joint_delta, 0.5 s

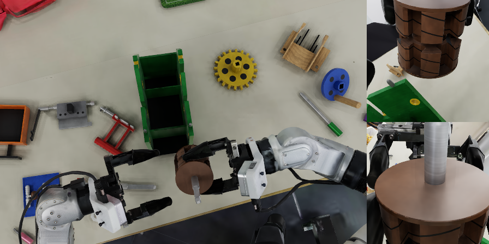R joints -55 -78 55 -22 45 -30 31, 218 -6 202, 4 99 -9, 82 2 57, 58. L joints -24 49 -5 -10 -35 -19 -71, 226 54 186, 1 -100 -5, -82 2 -57, 81. Camera 149 32 835, 24 -7 -97, -27 -96 0

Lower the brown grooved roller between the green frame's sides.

R499519501493494503483460 L493499497503497496502500
